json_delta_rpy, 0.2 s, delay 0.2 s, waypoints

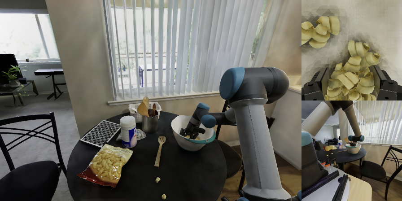R 646 56 40, 4 36 -93, 11 93 36, 54. Camera -97 527 744, 88 -25 -41, -27 -96 0

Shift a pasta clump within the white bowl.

{"arm": {"position": {"x": -2.3, "y": -2.2, "z": 19.5}, "rotation": {"roll": -0.5, "pitch": -0.2, "yaw": 0.5}}}
